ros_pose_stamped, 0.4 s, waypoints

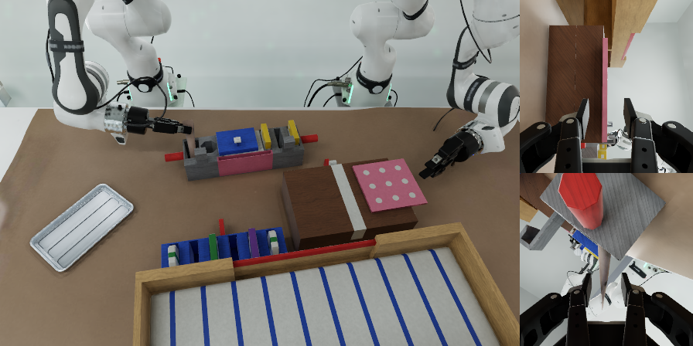R 327 -213 105, 1 97 -24, -77 -15 -62, 40. L 478 434 104, 56 -83 -1, 1 -1 100, 40. Camera 1060 -13 860, -60 1 -80, 1 100 0
right_pose: {position: {x: 0.3275, y: -0.2131, z: 0.1052}, orientation: {x: -0.712, y: 0.339, z: 0.260, w: 0.557}}
right_gripper: {position: 0.0403}
left_pose: {position: {x: 0.4780, y: 0.4342, z: 0.1038}, orientation: {x: 0.678, y: 0.210, z: 0.207, w: 0.673}}
left_gripper: {position: 0.0401}

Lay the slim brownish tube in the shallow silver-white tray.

right_pose: {position: {x: 0.3285, y: -0.2132, z: 0.1052}, orientation: {x: -0.712, y: 0.339, z: 0.259, w: 0.558}}
right_gripper: {position: 0.0001}
left_pose: {position: {x: 0.4992, y: 0.3961, z: 0.1050}, orientation: {x: 0.676, y: 0.217, z: 0.213, w: 0.671}}
